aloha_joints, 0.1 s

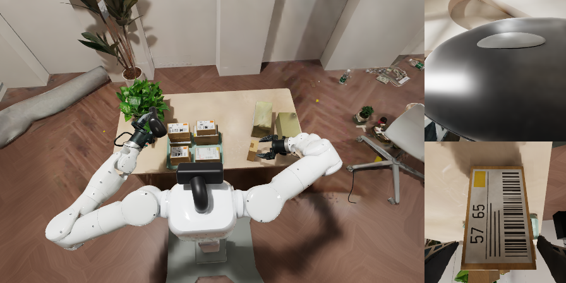R joints 17 -33 -78 -72 -95 39 -52, 402 -292 117, 22 79 -57, -96 28 0, 81. L joints 151 -21 -132 -130 -4 -7 10, 436 248 367, 90 -44 3, -17 -41 -89, 50. Camera -199 -46 1256, 49 1 -87, 0 -100 -2
[2.643, -0.372, -2.307, -2.269, -0.062, -0.121, 0.174, 0.61, 0.303, -0.576, -1.354, -1.257, -1.665, 0.685, -0.913, 0.99]

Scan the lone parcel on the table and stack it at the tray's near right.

[2.643, -0.372, -2.307, -2.269, -0.062, -0.121, 0.174, 0.06, 0.246, -0.604, -1.313, -1.263, -1.678, 0.680, -0.862, 1.00]
